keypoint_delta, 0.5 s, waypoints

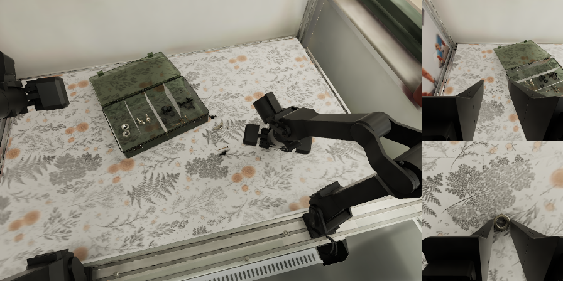R 190 700 436, 8 91 41, 98 0 -19, 18. L -392 434 392, -16 67 73, 98 1 21, 35. Camera 716, 0 84 54, 100 0 0

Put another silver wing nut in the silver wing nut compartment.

R499478500516500496480500504 L500500501495500498504500500
